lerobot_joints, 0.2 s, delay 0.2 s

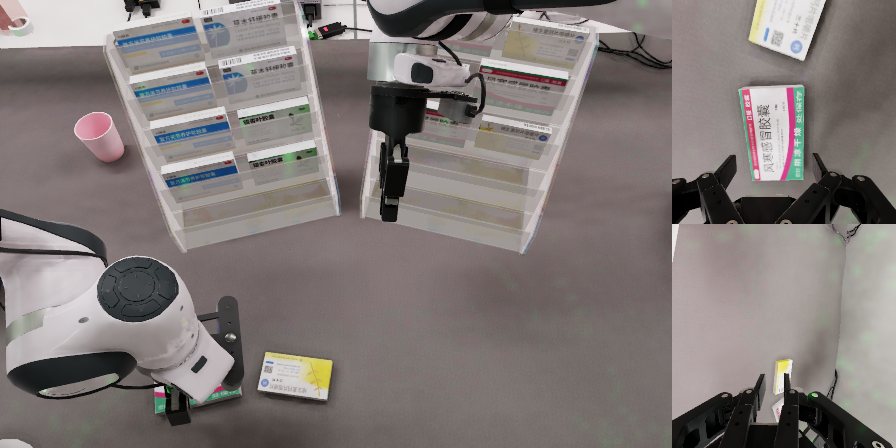R joints 26 34 18 -86 20 92 131, 348 -53 219, -64 8 -76, -76 0 65, 25. L joints -9 -1 -51 -165 10 155 8, 154 269 43, -2 18 -98, -98 -20 -2, 89. Camera -23 2 799, 52 3 -86, 0 -100 -4
{"right_j1.pos": 26.1, "right_j2.pos": 33.6, "right_j3.pos": 18.0, "right_j4.pos": -86.4, "right_j5.pos": 20.1, "right_j6.pos": 91.6, "right_j7.pos": 131.2, "right_grip.pos": 28, "left_j1.pos": -9.0, "left_j2.pos": -0.7, "left_j3.pos": -51.2, "left_j4.pos": -165.3, "left_j5.pos": 10.3, "left_j6.pos": 155.1, "left_j7.pos": 8.3, "left_grip.pos": 100}

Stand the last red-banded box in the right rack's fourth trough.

{"right_j1.pos": 26.1, "right_j2.pos": 33.6, "right_j3.pos": 18.0, "right_j4.pos": -86.4, "right_j5.pos": 20.1, "right_j6.pos": 91.6, "right_j7.pos": 131.2, "right_grip.pos": 29, "left_j1.pos": -9.2, "left_j2.pos": 6.8, "left_j3.pos": -45.5, "left_j4.pos": -164.1, "left_j5.pos": 24.4, "left_j6.pos": 158.1, "left_j7.pos": -1.7, "left_grip.pos": 100}
